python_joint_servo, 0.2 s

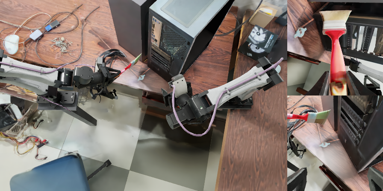R joints 115 100 82 -68 59 86, -5 -117 222, 77 39 -51, 45 -89 0, 74. L joints -87 67 25 16 -22 -103, 80 129 168, 41 -82 -39, 22 -33 92, 19. Camera -287 -6 979, 30 1 -95, 1 -100 -1
right.servo_j([2.004, 1.739, 1.429, -1.194, 1.037, 1.494])
right.gripper.move(0.074)
left.servo_j([-1.520, 1.163, 0.444, 0.286, -0.376, -1.792])
left.gripper.move(0.019)

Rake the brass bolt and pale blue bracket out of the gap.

right.gripper.move(0.075)
left.servo_j([-1.524, 1.151, 0.431, 0.275, -0.372, -1.790])
left.gripper.move(0.000)
